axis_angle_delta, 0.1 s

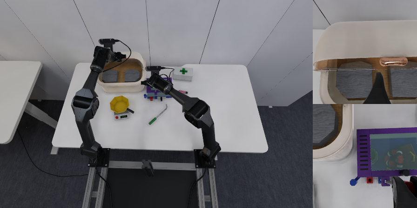R 411 -18 212, 50 1 -86, 2 -100 0, 14. L 531 230 307, 59 2 -80, 3 -100 0, 53. Camera -175 -42 1079, 45 2 -89, 1 -100 -2

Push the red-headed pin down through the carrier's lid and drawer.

right position: -0.4 0.3 -0.7; rotation: -0.60 -0.77 0.22 1.7; gripper: 0.0
left position: 0.0 0.0 0.0; gripper: 5.4
